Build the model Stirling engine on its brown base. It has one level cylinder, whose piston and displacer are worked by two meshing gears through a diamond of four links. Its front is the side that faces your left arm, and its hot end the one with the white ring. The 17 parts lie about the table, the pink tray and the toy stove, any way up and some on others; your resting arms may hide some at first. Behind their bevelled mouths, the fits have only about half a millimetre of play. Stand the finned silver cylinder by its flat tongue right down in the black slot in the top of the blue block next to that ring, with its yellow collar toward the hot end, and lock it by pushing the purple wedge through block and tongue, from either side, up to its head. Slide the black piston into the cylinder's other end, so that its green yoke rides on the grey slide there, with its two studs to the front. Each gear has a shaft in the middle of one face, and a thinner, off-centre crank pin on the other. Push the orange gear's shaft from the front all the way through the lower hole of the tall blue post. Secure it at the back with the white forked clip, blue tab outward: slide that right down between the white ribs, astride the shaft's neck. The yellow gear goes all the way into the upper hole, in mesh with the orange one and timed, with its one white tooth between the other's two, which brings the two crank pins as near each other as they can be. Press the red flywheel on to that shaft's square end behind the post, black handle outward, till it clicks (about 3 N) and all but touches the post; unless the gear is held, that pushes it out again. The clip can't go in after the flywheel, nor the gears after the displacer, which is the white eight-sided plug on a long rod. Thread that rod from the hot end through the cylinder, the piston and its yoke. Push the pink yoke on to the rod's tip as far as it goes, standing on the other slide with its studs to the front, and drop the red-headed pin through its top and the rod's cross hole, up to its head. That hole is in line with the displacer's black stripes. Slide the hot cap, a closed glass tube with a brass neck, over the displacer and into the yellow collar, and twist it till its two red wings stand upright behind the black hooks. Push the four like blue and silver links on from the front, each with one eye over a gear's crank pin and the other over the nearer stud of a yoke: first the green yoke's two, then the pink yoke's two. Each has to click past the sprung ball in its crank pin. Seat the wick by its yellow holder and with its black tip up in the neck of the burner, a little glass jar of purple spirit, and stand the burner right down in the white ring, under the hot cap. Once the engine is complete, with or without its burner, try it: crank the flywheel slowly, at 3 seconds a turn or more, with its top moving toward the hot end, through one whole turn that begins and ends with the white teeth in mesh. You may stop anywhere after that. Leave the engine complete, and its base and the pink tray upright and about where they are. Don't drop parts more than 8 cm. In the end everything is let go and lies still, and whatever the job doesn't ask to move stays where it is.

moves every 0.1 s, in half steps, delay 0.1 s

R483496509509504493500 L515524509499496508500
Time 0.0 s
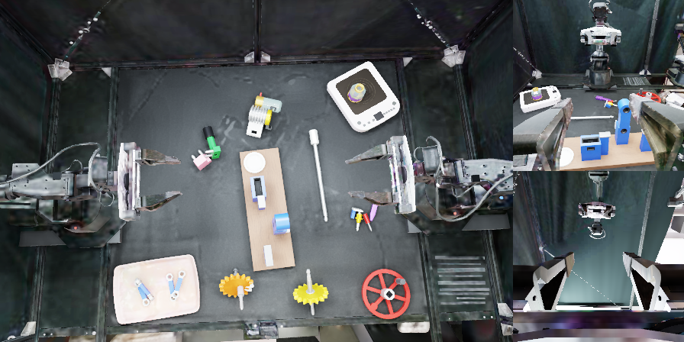C576 R548685292400497495505500400055 L465684291599495509509496400055

R465494518515508485500 L533548520501492516500
R454486523519510481500 L542560525501490522500
R450482531519510481500 L540566529503488522500
R450482533519510479500 L538564531503488522500
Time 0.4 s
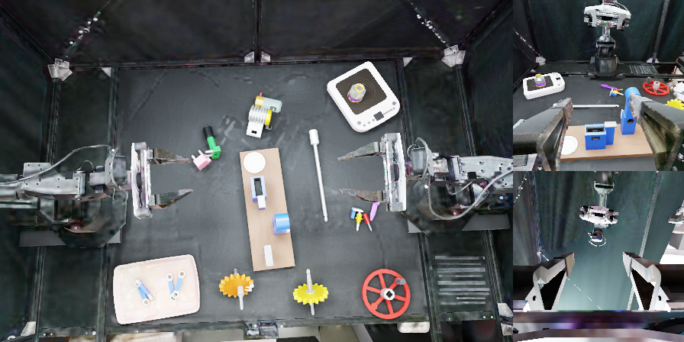C576 R543685294400507498503510401055 L470693294599505513514497401055

R452484531517510481500 L534558530501488520500
R452486531519508481500 L530558532501488518500
R450488531521508479500 L528558532503488518500
R452488531521508479500 L526554532505488518500
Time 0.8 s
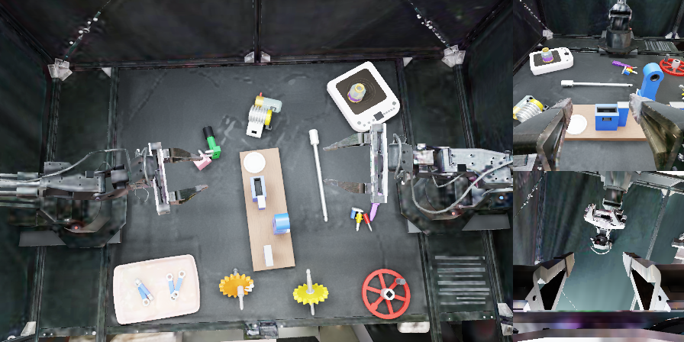C576 R535684299402520503501521402055 L475706299596519520521499402055

R454490533521506479500 L522558532505488518500
R454490535523504479500 L520558533505488518500
R456490535521504479500 L518558533505488518500
R456492535517504479500 L512556533505488518500
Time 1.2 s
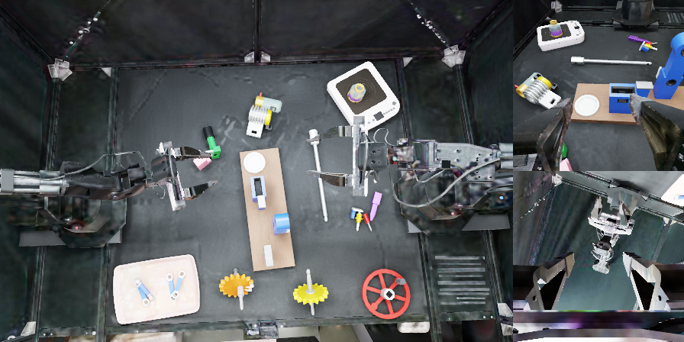C576 R527685303406533508503533406055 L478719305591532528528504404055

R456494535517502479500 L508560533507488520500
R460492535517500479500 L506556532507488518500
R460492535515500479500 L502558534507488520500
R459496537515498479500 L498560534507488520500
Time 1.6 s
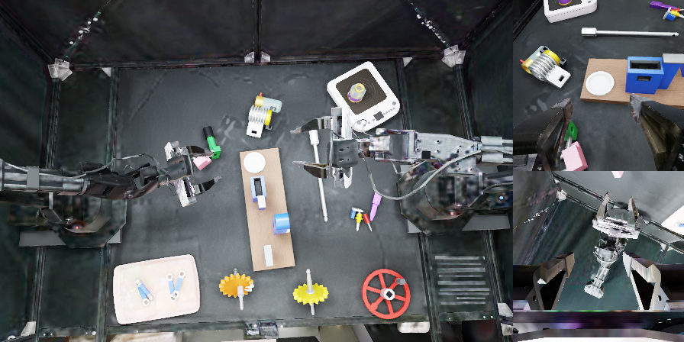C576 R520687308412546513510543410055 L478732310583544535533511406055

R462496536513498481500 L496556532507488518500
R457500539514496477500 L501528520505492510500
R453502543516492471500 L505504510
R453508547518490467500 L508492505
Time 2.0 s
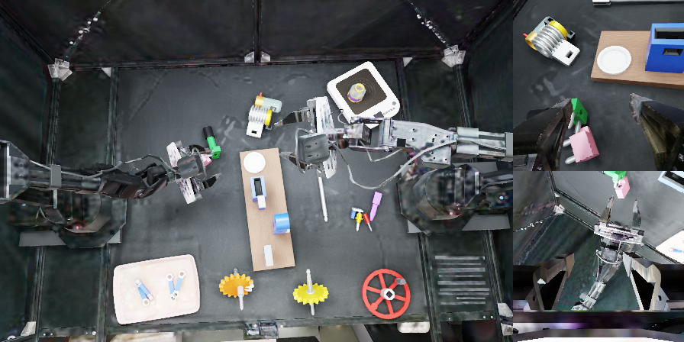C576 R513690314421559515521549416055 L476742314575553541537517409055

R455512551516488467500 L508488501
R459514549514486469500 L508488503
R463518550512484469500 L508488501
R467520548510482469500 L506488500
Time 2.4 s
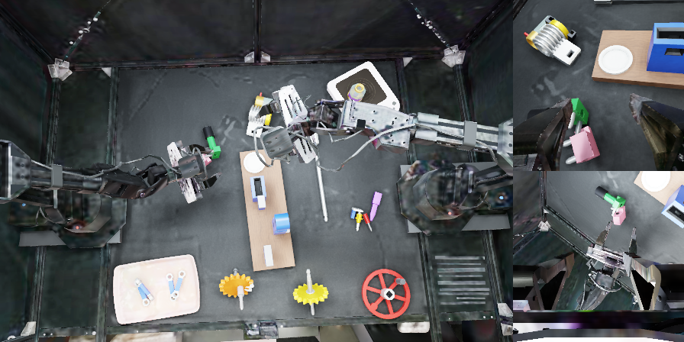C576 R504697321436575515541550424055 L477742314574553541538517409055

R469520546508480468500 L504492500
R473524544506480470500 L502494500
R477524547504478470500
R481526545502476472500 L502496500
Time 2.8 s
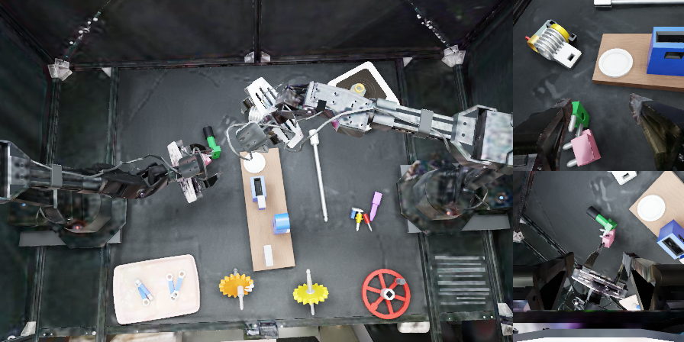C576 R499706328453587511562542434055 L477741315575552541538518409055

R485526545502474472500
R491528544500474474500
R495532540498472476500
R499532540493470478500
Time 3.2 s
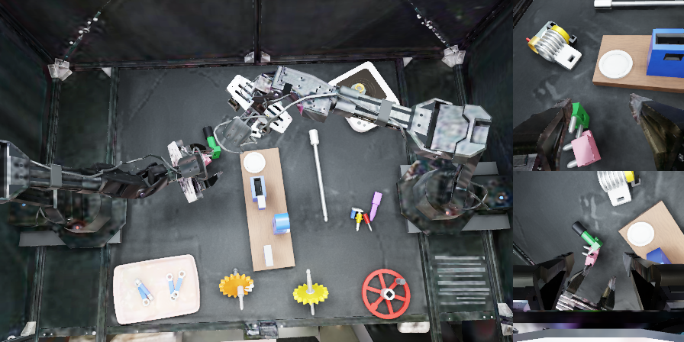C576 R496717335471596504581527447055 L477741315575551541538518409055

R503532538491470477500
R508532537491472479500
R508526531491474483500
R507510522493480489500
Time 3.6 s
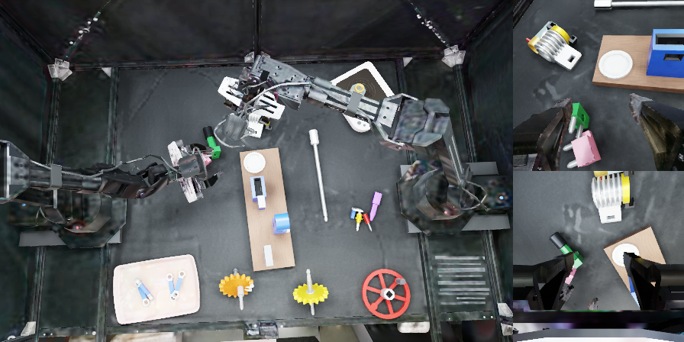C576 R497729340489599495592509463055 L477741315575551541538518409055

R507504516494486494500
R505500512496488498500
R505496510496490500500
R505490512496492502500
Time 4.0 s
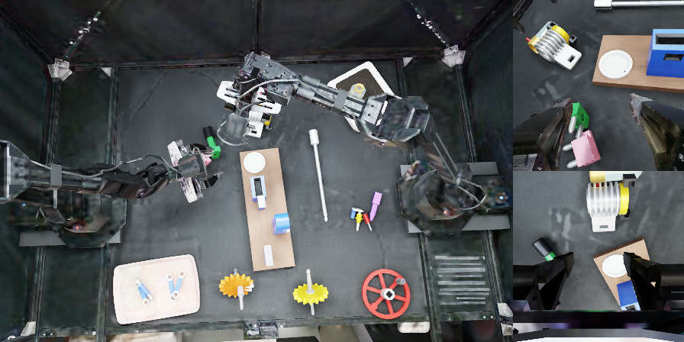C576 R498735342497599490596500472055 L477741315575551541538518409055

R503486512498494502500
R503482512498494502500
R503484510498494502500
R503484512498496504500
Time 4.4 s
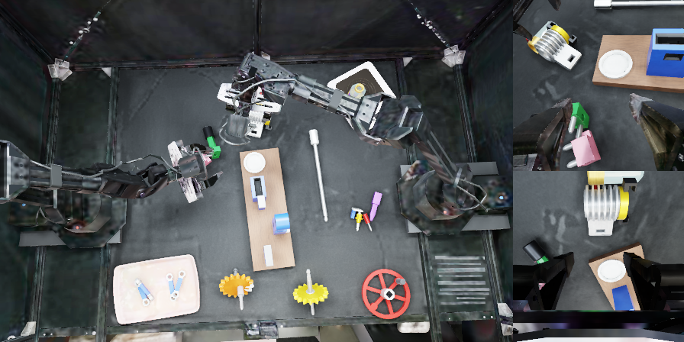C576 R499739343501599487597496476055 L477741315575551541538518409055

R501482512500496504500
R499476510
R499470508502498506500
R499468508502500506500
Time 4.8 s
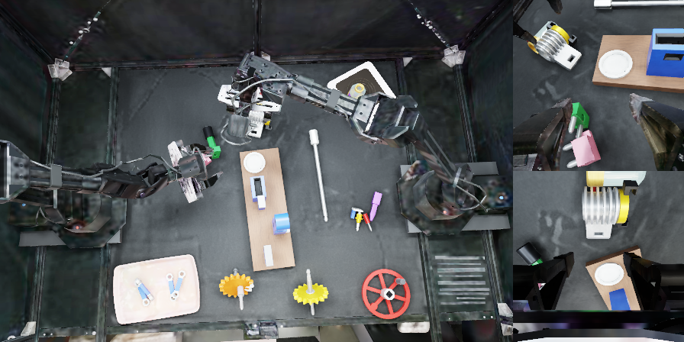C576 R500741343503599486597494478055 L477741315575551541538518409055

R499466508502500506500
R499466508502500506500
R497466510501500508500
R497470508502500506500
R500472506502500506500
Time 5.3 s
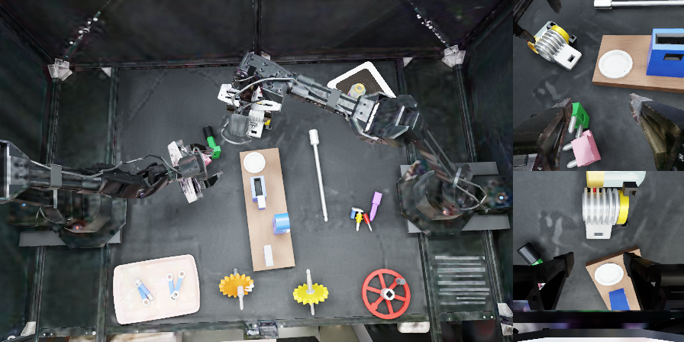C576 R500740344502599486597495478055 L477741315575551541538518409055

R498476502
R498488500
hold
hold
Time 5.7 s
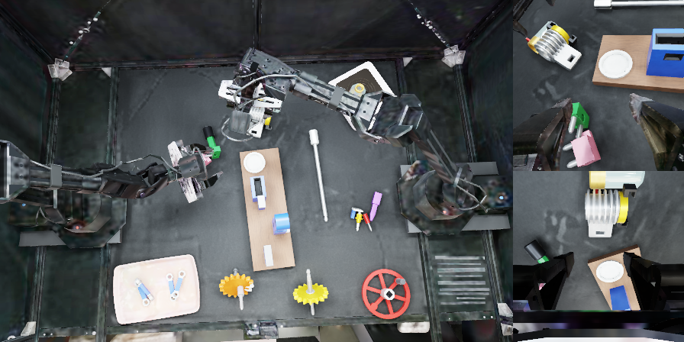C576 R500737344500599487598497478055 L477741315575551541538518409055

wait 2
R500518496512502499500
R500538496524504498500
R501556486530504494500
R501564478533504492500
R503570484522502493500
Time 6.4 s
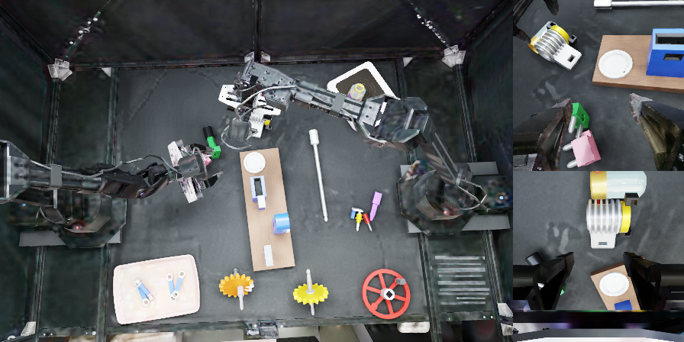C576 R499742345500600500597500475055 L477741315575551541538518409055

R506568494512500495500
R510552501504502494500
R512552503502502494500
R512556501500502494500
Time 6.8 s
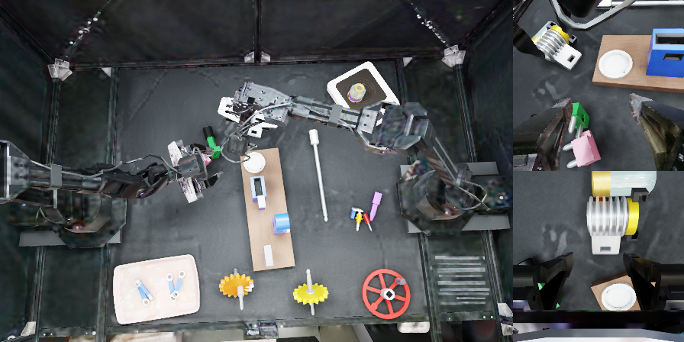C576 R498749344500600509597502476055 L477741315575551541538518409055

R512560499498502494500
R512556499499502492500
R514550499499502492500
R514548501499502492500
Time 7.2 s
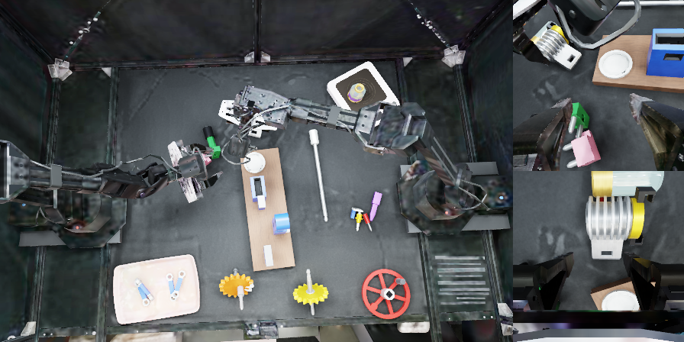C576 R498754344499600509597503476055 L477741315575551541538518409055

R514546501499502492500
R514548501499502492500
R516548501499502492500
R514542501498502494500
